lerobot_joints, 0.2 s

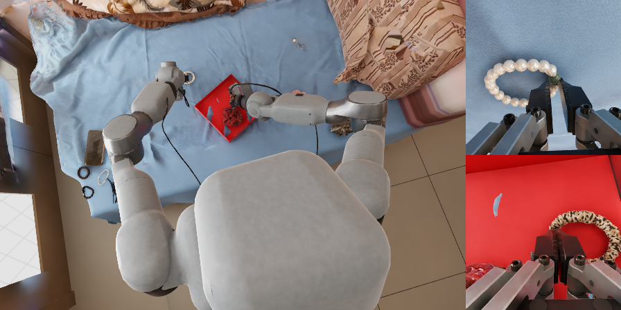R joints -12 52 -61 84 88 -19 32, 546 -94 18, 51 18 -84, 34 -94 0, 5. L joints -1 -79 69 -36 78 -29 18, 715 113 10, 50 -9 -86, 18 98 0, 9. Camera 70 33 1137, 18 -5 -98, -26 -96 0
{"right_j1.pos": -12.2, "right_j2.pos": 52.4, "right_j3.pos": -61.3, "right_j4.pos": 83.9, "right_j5.pos": 87.9, "right_j6.pos": -18.9, "right_j7.pos": 32.3, "right_grip.pos": 5, "left_j1.pos": -1.0, "left_j2.pos": -78.6, "left_j3.pos": 69.3, "left_j4.pos": -35.9, "left_j5.pos": 78.0, "left_j6.pos": -28.5, "left_j7.pos": 17.6, "left_grip.pos": 9}

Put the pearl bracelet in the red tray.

{"right_j1.pos": -12.2, "right_j2.pos": 52.5, "right_j3.pos": -61.3, "right_j4.pos": 83.6, "right_j5.pos": 87.8, "right_j6.pos": -18.9, "right_j7.pos": 32.0, "right_grip.pos": 0, "left_j1.pos": -2.6, "left_j2.pos": -74.7, "left_j3.pos": 68.0, "left_j4.pos": -43.9, "left_j5.pos": 76.1, "left_j6.pos": -29.4, "left_j7.pos": 22.4, "left_grip.pos": 0}
